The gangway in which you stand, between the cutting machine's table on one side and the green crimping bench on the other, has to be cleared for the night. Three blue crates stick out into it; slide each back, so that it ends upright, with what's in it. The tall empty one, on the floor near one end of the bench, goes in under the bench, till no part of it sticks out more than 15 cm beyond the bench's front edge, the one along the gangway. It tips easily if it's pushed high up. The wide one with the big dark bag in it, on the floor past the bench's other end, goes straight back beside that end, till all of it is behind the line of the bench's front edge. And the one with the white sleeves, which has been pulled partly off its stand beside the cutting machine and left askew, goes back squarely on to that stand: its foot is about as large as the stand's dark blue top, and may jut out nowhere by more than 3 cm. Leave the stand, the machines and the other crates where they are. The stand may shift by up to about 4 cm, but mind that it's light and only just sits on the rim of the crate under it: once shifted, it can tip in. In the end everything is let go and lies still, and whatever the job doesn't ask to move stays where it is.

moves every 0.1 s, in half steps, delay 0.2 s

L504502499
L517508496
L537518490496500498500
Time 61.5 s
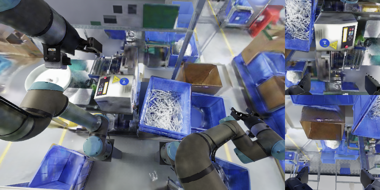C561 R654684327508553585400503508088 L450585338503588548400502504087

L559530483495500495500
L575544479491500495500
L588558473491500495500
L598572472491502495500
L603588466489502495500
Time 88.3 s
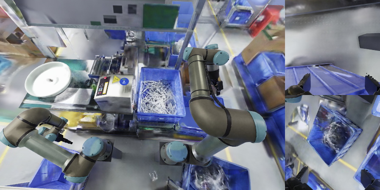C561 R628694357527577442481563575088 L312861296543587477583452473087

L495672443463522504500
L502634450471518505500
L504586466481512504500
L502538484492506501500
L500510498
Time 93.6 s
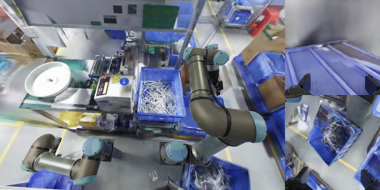C561 R628694357527577442481563575088 L292903234545577454584447493087

L504456533500498502500
L499442544
L506430549501498506500
L510426550501500508500
L512422550501500510500
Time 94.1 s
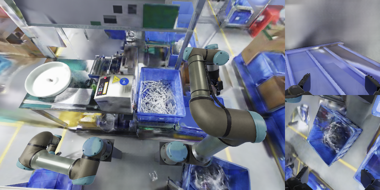C561 R628694357527577442481563575088 L293894240544577455585448494087

L512422550501500508500
L512422550501500508500
L514424550501500508500
L506450533499500506500
L500478514
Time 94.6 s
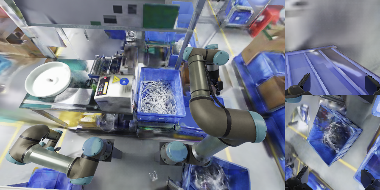C561 R628694357527577442481563575088 L297877251539580455588453494087

L496500500
hold
L500500500
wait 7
R504506502502502498500
R515526512504508497500
R532554520507518495500
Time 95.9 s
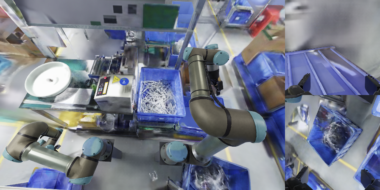C561 R628694357527577443481563576088 L297874253538581455589454494087

R553588529507530493500
R571618531509540489500
R589646531512548485500
R606672521514556484500
R620698507514562482500
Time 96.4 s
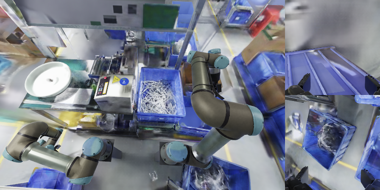C561 R638711363520579442500559581088 L297874253538581455589454494087

R630722488512568481500
R635742464513570479500
R637756438513574479500
R630766411511578477500
R581672433506550485500
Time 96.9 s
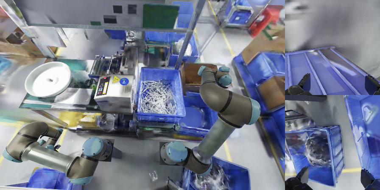C561 R666759361504584445549546574088 L297874253538581455589454494087

R571674418506550485500
R567694395506556483500
R558672404504552486500
R543666394504550486500
R535680377504554484500
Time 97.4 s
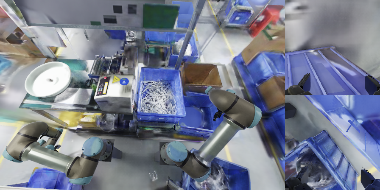C561 R687812338490587452586532540088 L297874253538581455589454494087

R532742325504574480500
R507720330502568482500
R490696338502564484500
R476670352502556486500
R467644371501548488500
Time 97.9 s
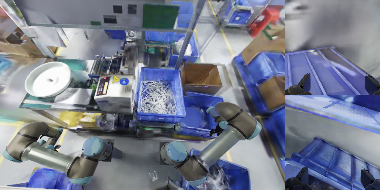C561 R692851310482590461598520501088 L297874253538581455589454494087

R466614397501538490500
R469582422501530494500
R478550451500518496500
R491522479500508498500
R497506496
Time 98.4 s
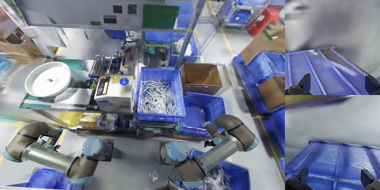C561 R685878285478592468594512469088 L297874253538581455589454494087

hold
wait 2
R496520498495500495500
R489568495482502482500
R479624491468502464500
R468656484460502447500
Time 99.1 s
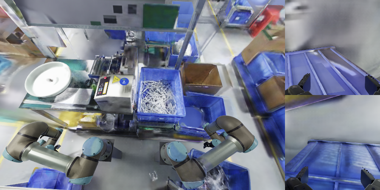C561 R684882283479592467594509467088 L297874253538581455589454494087

R462650477463502437500
R461618471471500440500
R472574478483500456500
R487532488493500479500
R498508500
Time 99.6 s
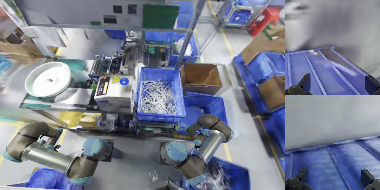C561 R677912279515582444588463469088 L297874253538581455589454494087

hold
hold
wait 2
R500498498502500500460
R499500494502500500460
R499500490500498500460
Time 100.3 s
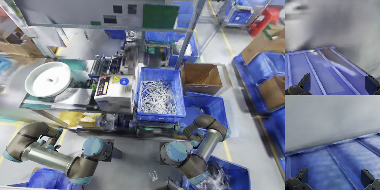C561 R675914278519580443585458469087 L297874253538581455589454494087

R499500490500498500460
R496500485500500500460
R494502485500500500460
R494502487500500500471
R496502487500500500487
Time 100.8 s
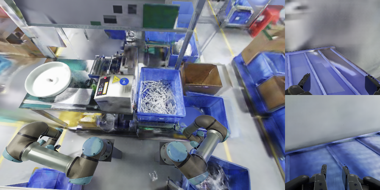C561 R675914276520580444585458470021 L297874253538581455589454494087

R494500485
R494500485
R490500483500498502500
R490502481
R491502479
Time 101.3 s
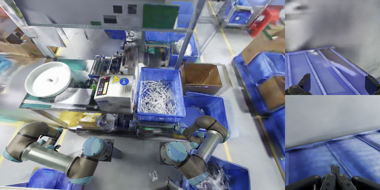C561 R674914273520580444585458469000 L297874253538581455589454494087

R487502472500498502500
R482502468
R480502465498498504500
R479502461
R482502466498498504500
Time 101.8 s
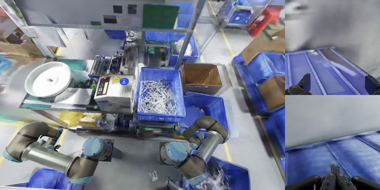C561 R674914271520581445586458470000 L297874253538581455589454494087

R482502466
R482502466498498504500
R479504461
R481504457498496504500
R480504463
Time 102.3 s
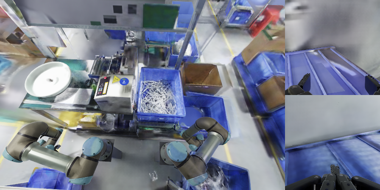C561 R672914267520582446587460472000 L297874253538581455589454494087

R476504447498496504500
R476504449498496504500
R482502466
R480502451498498504500
R482502466498498504500
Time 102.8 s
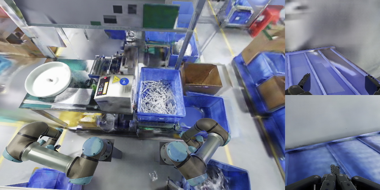C561 R670915263521582447588460473000 L297874253538581455589454494087

R478502449497498506500
R480502451
R481504461
R479502443497496506500
R482502466
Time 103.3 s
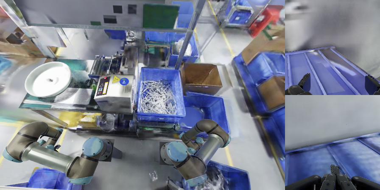C561 R669915259520582447589462474000 L297874253538581455589454494087

R481504457
R482502466
R484502468498498504500
R481502461
R481502455
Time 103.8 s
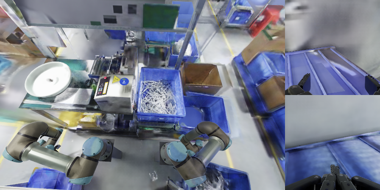C561 R667915254520583447590463476000 L297874253538581455589454494087

R479504459498498504500
R480502447
R500500500500500500500
R500500500
R503500525
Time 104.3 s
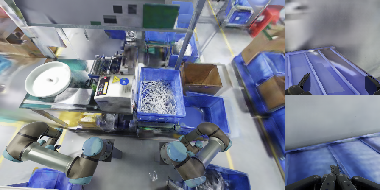C561 R666915251520583448590464477000 L297874253538581455589454494087

R501500506
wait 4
R500500496
R501500492500498500500
R499502488498496502500
R498504486
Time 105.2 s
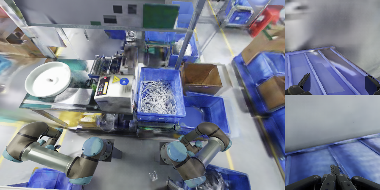C561 R666915252520583448590464477000 L297874253538581455589454494087

R494504483
R494504481
R494504479500498502500
R495504477
R495504477500496502500
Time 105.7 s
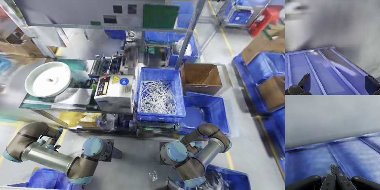C561 R666916249520583448591464478000 L297874253538581455589454494087

R490502471
R490504463
R485502462498498504500
R486502452
R483502460
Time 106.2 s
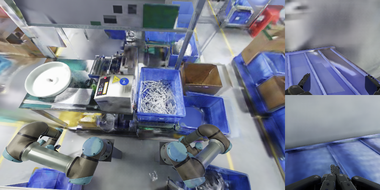C561 R666916248521583449591464480000 L297874253538581455589454494087

R484502448498496504500
R484502464
R486500448498498504500
R488502468
R489500462498498504500
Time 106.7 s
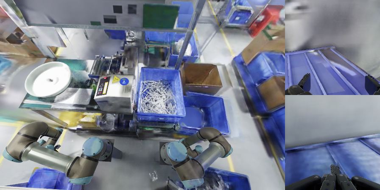C561 R665916242521584450592466482000 L297874253538581455589454494087

R486502466
R488500450498498504500
R488502468
R488502452498498504500
R490502471
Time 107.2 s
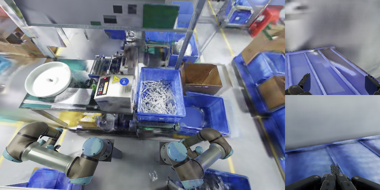C561 R664916238521584450593467483000 L297874253538581455589454494087

R490502452498498504500
R490502469
R490502471498498504500
R491502461
R488500466
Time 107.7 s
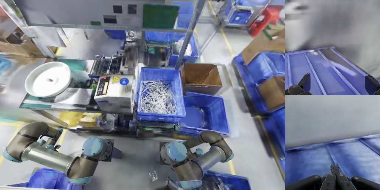C561 R664917232520585451594468484000 L297874253538581455589454494087

R489500454498496504500
R500500500500500500500
R500500500
R499500522
R501498510
